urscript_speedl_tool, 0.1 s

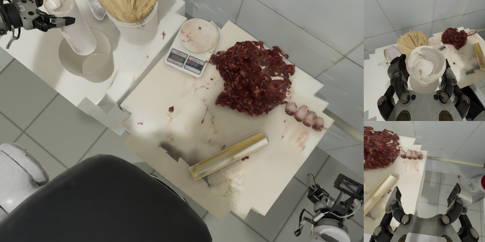R 432 793 -16, 41 59 70, 88 -4 -48, 121. L -312 621 444, 76 41 50, 55 0 -83, 82. Camera 996, 0 98 21, 100 0 0

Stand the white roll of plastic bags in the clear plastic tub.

speedl(in_tool([0.000, 0.000, 0.000, 0.00, 0.00, 0.00]), a=5) # right
rq_move(0) # right
speedl(in_tool([-0.003, -0.024, -0.013, 0.04, 0.03, -0.04]), a=5) # left
rq_move(164) # left
